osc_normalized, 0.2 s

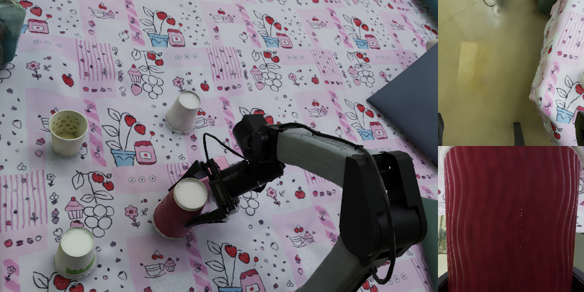R 292 -160 101, 12 83 -54, -99 8 -10, 70. L 269 277 322, 46 1 -89, 3 -100 0, 98. Camera 76 199 846, 32 -53 -79, -50 -80 33

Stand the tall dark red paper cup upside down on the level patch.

[0.000, 0.000, -0.005, -0.001, -0.004, -0.002, -0.40, 0.000, 0.000, 0.000, 0.000, 0.000, 0.000, -1.00]
